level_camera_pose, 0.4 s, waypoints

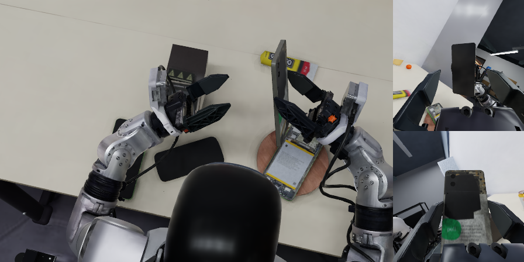R 144 705 355, -77 -39 50, 33 43 84, 74. L 44 722 357, 85 -47 25, -3 -50 -87, 81. Camera 955, 0 93 37, 100 0 0
R536676339423461550533543584074 L511680339585453525497450413081

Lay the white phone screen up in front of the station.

R532671340429446545523542588033 L516678339579441515486458410083
